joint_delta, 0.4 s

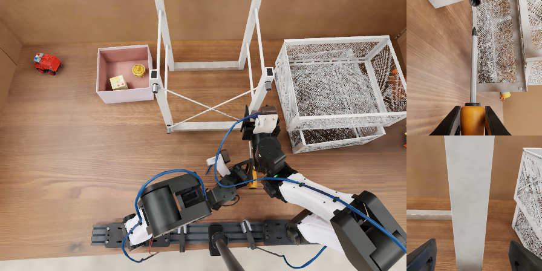R joints 34 79 21 49 34 4, 352 -126 184, 99 -1 -13, 0 -100 1, 59. L joints -69 116 26 75 -22 -82, 213 -113 67, 68 -69 -25, 1 -33 94, 20. Camera 19 47 893, 33 -1 -94, -2 -100 0

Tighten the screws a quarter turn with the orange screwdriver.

R485529525516479493501 L500500500500500500480
